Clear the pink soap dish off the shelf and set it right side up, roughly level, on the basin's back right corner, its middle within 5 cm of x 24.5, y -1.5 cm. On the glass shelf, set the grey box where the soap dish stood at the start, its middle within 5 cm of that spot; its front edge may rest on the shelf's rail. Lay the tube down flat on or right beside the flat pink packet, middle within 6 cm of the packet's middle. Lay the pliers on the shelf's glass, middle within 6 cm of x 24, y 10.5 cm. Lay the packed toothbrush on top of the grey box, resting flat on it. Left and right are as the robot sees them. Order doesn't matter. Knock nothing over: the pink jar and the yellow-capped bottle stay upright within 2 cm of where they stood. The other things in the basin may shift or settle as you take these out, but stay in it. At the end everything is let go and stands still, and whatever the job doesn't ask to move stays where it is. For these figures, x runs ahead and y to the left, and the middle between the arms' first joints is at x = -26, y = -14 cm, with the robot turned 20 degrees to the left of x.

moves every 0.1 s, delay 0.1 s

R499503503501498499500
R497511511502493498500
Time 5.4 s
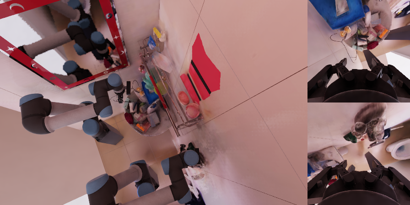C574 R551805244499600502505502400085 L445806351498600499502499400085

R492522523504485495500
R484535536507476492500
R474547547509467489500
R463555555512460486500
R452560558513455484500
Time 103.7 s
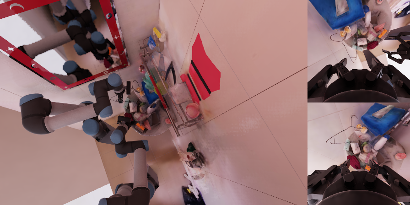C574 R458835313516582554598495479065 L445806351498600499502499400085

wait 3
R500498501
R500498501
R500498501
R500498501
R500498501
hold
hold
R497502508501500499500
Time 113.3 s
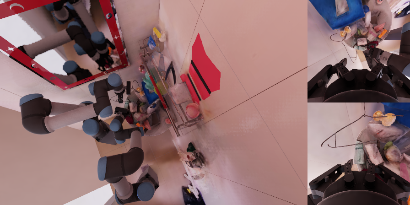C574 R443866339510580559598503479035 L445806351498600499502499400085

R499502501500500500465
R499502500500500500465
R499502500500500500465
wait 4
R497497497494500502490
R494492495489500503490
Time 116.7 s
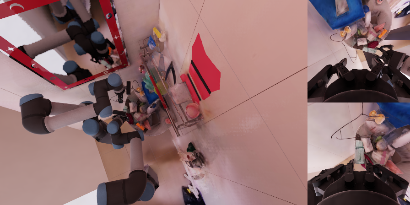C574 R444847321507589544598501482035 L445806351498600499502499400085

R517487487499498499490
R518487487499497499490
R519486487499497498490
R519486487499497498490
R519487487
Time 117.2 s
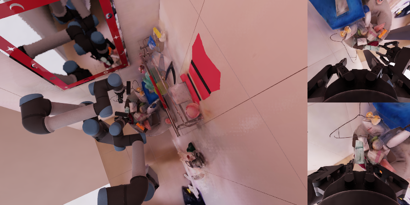C574 R448844317508590544599499485035 L445806351498600499502499400085

R517488488
R515489489500498499490
R514490490
R513490490
R513491491500498499490
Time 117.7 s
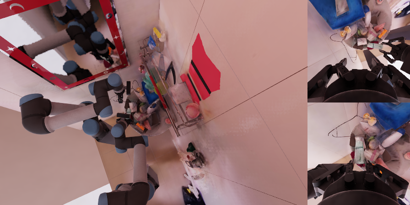C574 R453841314508590543599498487035 L445806351498600499502499400085

R512491492
R511492492
R510493493
R509493494500499499490
R508494494
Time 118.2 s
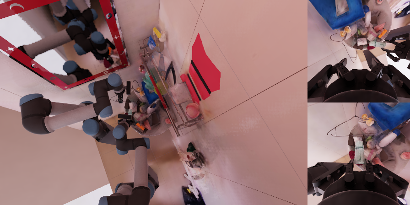C574 R456839312508590543599497488035 L445806351498600499502499400085

R508494495
R507495495
R506495495
R506496496500499499490
R505496496
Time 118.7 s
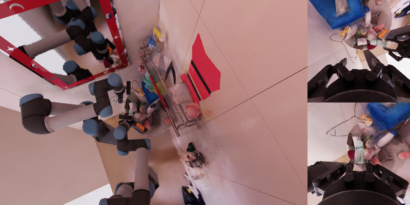C574 R458837310508590543599496489035 L445806351498600499502499400085

R505496497
R505497497
R505497497
R505497497
R504497497
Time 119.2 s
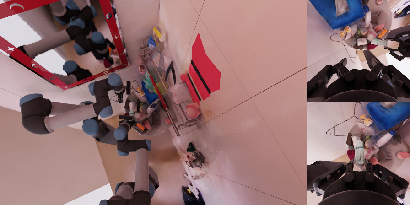C574 R459837310509590543599495490035 L445806351498600499502499400085

R504497497
R504497497
R504497497
R504497497500499499490
R504497497
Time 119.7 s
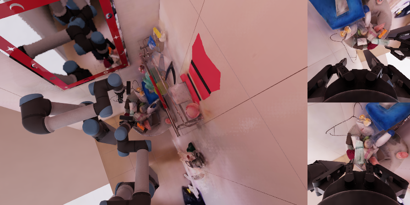C574 R459836309509590543599495490035 L445806351498600499502499400085

R504497497
R503497498
R503498498
R502498499
R502499499
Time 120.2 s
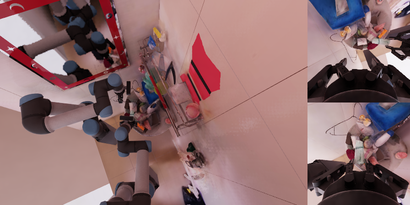C574 R460835308509590543599495491035 L445806351498600499502499400085

R502499499
R502499499
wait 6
R502496502
R509485507
R520467513501500502490
R534443520502500502490
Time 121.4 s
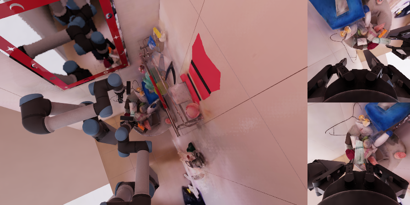C574 R462834309509590543599494490035 L445806351498600499502499400085

R549418523504499503490
R562394520505499503490
R552411514504499502490
R559395506506499502490
R564380494507499502490
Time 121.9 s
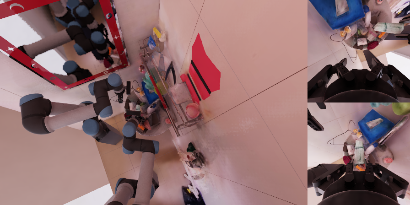C574 R477809314506589546600497491035 L445806351498600499502499400085

R551401492506499501490
R555384479508499500490
R554372464509499499490
R542396468507499499490
R539384454509499498490
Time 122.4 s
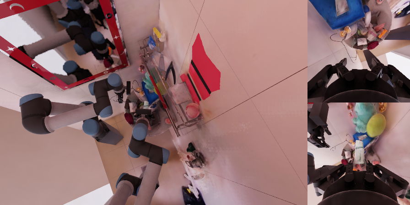C574 R494776309505585552600499492035 L445806351498600499502499400085

R531379441510499497490
R521404450508499497490
R513399440509499496490
R503402435509500495490
R494404431509500495490
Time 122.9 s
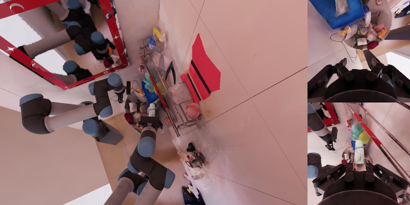C574 R502745294507580559600497492035 L445806351498600499502499400085

R486411432509500494490
R482426441508500495490
R482446455506500496490
R486465471504500497490
R491479483502500498490
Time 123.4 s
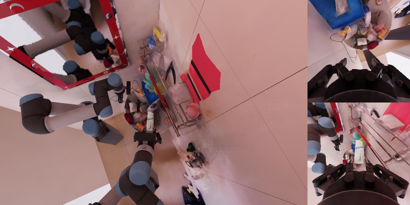C574 R498723276511575565599492492035 L445806351498600499502499400085

R495489492
R497493496
R498496498
R499497499
R500498500
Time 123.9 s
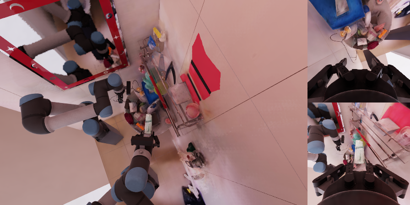C574 R497720274512574566599492492035 L445806351498600499502499400085

hold
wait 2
R502498502
R507491507499500501490
R515482514498500502490
R525472523496500503490
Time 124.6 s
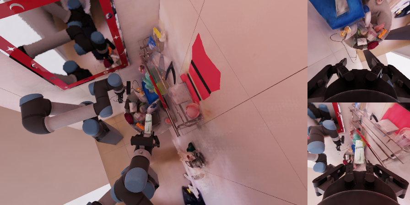C574 R497718275512574566599491492035 L445806351498600499502499400085

R535464533494500504490
R545459543493500505490
R553458551492500505490
R559461558491500506490
R563468563490500506490
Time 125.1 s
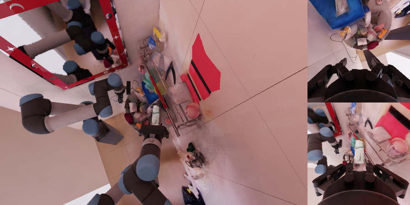C574 R509706286509579561600495492035 L445806351498600499502499400085

R564476565490499506490
R563486564490499506490
R559494561491499505490
R552501555492500505490
R543506546493500504490
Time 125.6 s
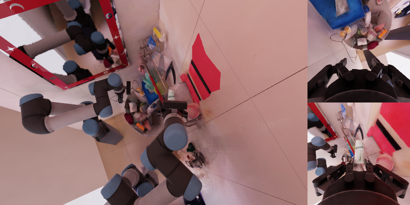C574 R528700304504585553600500493035 L445806351498600499502499400085

R531507534495500503490
R520507523496500502490
R511505513
R505504508
R502503504
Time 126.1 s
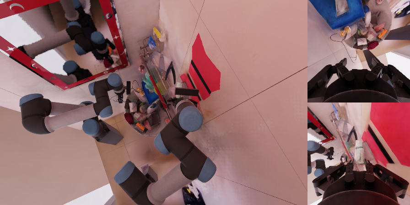C574 R536701312502587550600502492035 L445806351498600499502499400085

R500503503
R500502502
R500502501
hold
hold
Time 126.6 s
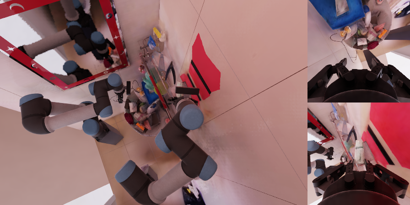C574 R536702313502587549600502493035 L445806351498600499502499400085

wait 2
R502505502
R504511504
R506515505
R507518506
R506517506
R505515504
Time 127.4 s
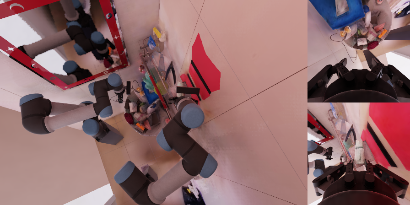C574 R538706314501587549600503493035 L445806351498600499502499400085

R503513502
R502511500
R501510500
R500507499
R500504499
